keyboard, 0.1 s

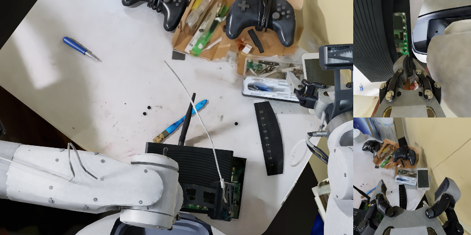R 270 772 271, -3 55 83, 100 0 4, 126. L -6 896 26, 14 99 -7, -11 -6 -99, 6. Camera 986, 0 97 23, 100 0 0

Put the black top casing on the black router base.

L> d6 f6 w2 e1 x6
